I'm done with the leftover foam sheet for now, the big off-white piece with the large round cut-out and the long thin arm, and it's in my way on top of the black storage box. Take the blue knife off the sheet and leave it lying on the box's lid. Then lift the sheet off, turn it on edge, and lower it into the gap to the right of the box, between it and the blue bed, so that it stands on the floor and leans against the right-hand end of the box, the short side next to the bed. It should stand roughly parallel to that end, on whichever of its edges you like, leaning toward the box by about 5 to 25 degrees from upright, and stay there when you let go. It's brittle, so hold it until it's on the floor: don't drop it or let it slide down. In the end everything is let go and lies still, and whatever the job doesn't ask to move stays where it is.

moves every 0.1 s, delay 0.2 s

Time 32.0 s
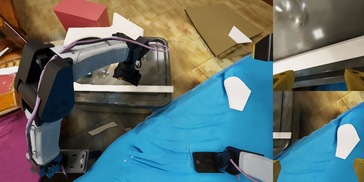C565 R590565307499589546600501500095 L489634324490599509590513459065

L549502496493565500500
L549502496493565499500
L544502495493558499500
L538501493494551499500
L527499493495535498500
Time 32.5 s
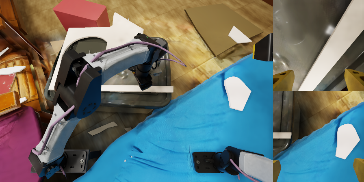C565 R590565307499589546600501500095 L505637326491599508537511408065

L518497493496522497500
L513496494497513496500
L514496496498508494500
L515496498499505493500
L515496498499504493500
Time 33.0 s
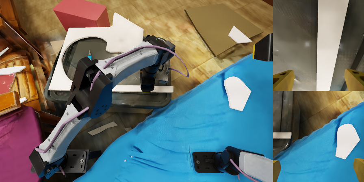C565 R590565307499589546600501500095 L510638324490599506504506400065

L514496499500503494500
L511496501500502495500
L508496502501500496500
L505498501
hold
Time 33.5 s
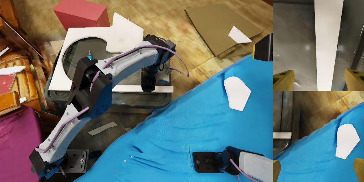C565 R590565307499589546600501500095 L513637324495600505500505400065

hold
hold
hold
L498500499
hold
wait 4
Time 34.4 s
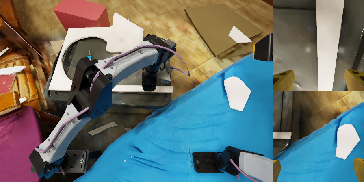C565 R590565307499589546600501500095 L514637324496600505500505400065

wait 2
L501510497499500502500
L502520494498500504500
L502522494498501504500
L501529495497501505500
L500530497497500505500
L500528500498500504500
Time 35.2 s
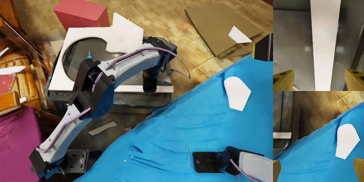C565 R590565307499589546600501500095 L514641322494600503500503400065

L500522500498500503500
L501517501
L502515502
L502515502499500502500
L502517501
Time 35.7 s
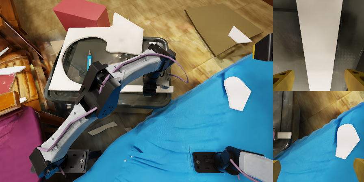C565 R590565307499589546600501500095 L514647321490600501500501400065

L500519500
L498518498498500503500
L498514499498500503500
L498514499
L498511498
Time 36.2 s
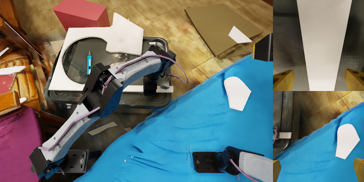C565 R590565307499589546600501500095 L515650322490600501500501400065

L498508498
L498507498
L498507499
L498507498
L498505499
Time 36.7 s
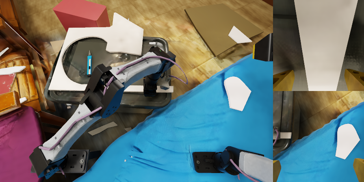C565 R590565307499589546600501500095 L515651322489599500500500400065

L499502499
L499502499
L499502499
L499502499
L499502499
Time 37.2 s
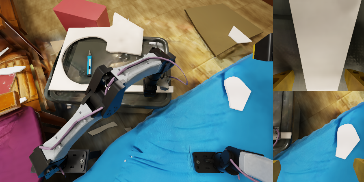C565 R590565307499589546600501500095 L514652322488599499500500400065

L499502499
L499502499
hold
L499502499
L499502499
L499502500500500500460
L499502499500500500460
L499501499500500500460
L500501499499500500460
L500502499499500500460
L500501499499500500460
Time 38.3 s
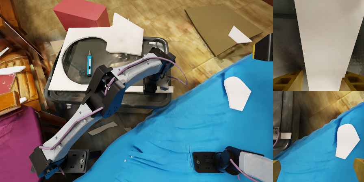C565 R590565307499589546600501500095 L514653322488599500500500400042

L497491497
L495481495
L493472493
L491462491
L493463492
L495465494
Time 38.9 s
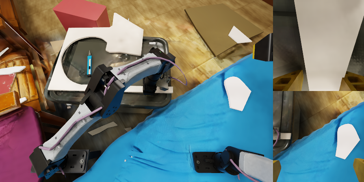C565 R590565307499589546600501500095 L513652321487599500500500400042

L497469497
L497472499
L497472499
L497472499
L498474500
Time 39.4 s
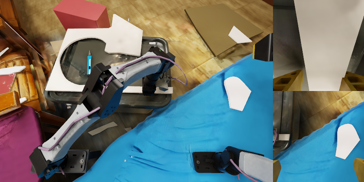C565 R590565307499589546600501500095 L512650319487599497500497400042

L500479503503500498490
L502487507505500499490
L503493510506500499490
L503498510505500499490
L502499509505500499490
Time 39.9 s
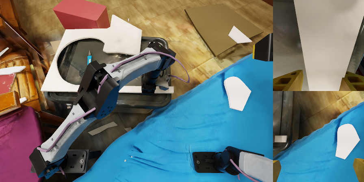C565 R590565307499589546600501500095 L511644317488599494500494400042

L503499509505500499490
L502499507504500499490
L501499504
L500499502
hold
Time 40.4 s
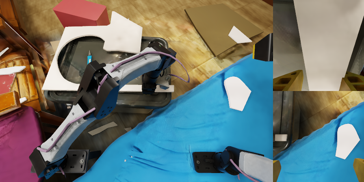C565 R590565307499589546600501500095 L512643319489599499500499400042

hold
L499501499
hold
hold
hold
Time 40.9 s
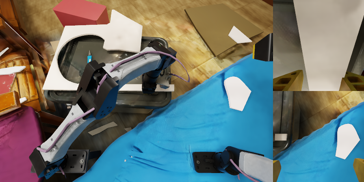C565 R590565307499589546600501500095 L512643320489599499500499400042

hold
L502489502503504500490
L505477504507507499490
L508460510512511497490
L511446513516515495490
L514440517519518494490
L515443519520519494490
L516449520520519494490
L517454521519520494490
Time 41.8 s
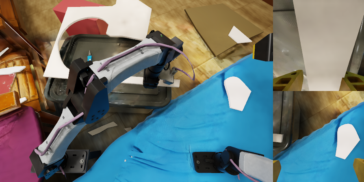C565 R590565307499589546600501500095 L515626322495599514489514402042

L520457522519520492490
L524456524519520490490
L529456525519520488490
L533454527519519485490
L536455528519519483490
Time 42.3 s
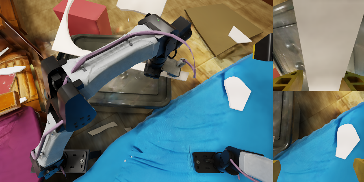C565 R590565307499589546600501500095 L520607327509593534471536411042

L539454528519520481490
L542454527518521479490
L542455527517521477490
L542456528516521476490
L543456527516521475490
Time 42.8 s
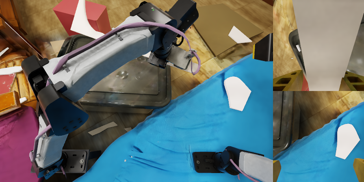C565 R590565307499589546600501500095 L528596334530584545463554424042

L545455525516522473490
L547454523517522472490
L548455521516523471490
L548453519516523470490
L548455519516523469490
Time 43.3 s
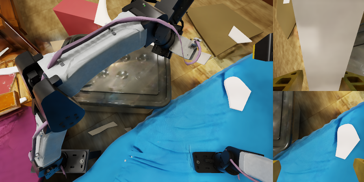C565 R590565307499589546600501500095 L537589340554572544465567435042

L547460518516523469490
L547467516515524469490
L547476514513524470490
L546485511511524471490
L544488508508524472490
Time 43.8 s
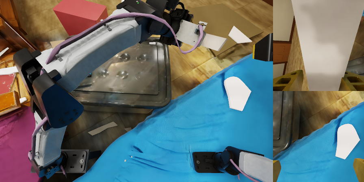C565 R590565307499589546600501500095 L546578345576551540476580444042

L542483504507525471490
L539475501507525469490
L535471496505524469490
L531471493503523470490
L526478490499521473490
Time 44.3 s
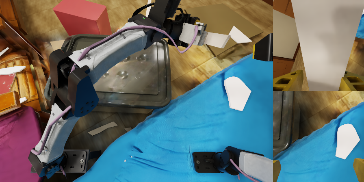C565 R590565307499589546600501500095 L558583348591533524486579441042

L522486488496520476490
L515497487493518480490
L511504488491516482490
L506509488490514484490
L502517489490513485490
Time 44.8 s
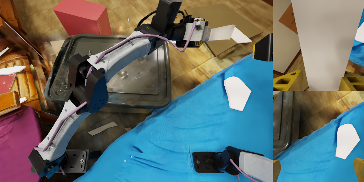C565 R590565307499589546600501500095 L565584346598517509495567426042

L498525490489511486490
L494526491489510487490
L490526491490509487490
L488521491491509487490
L486520490492508486490
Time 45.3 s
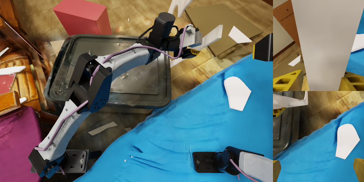C565 R590565307499589546600501500095 L565597344599512503498540408042

L485517489493508486490
L489508489500508486490
L490506489502509487490
L490504489504508487490
L489508489505508488490
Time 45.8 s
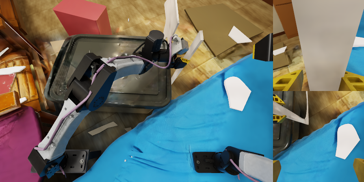C565 R590565307499589546600501500095 L559610342600509503502510401042

L489513489505508490490
L492509491507508491490
L493507491509508492490
L493507490509508492490
L492509490509508492490
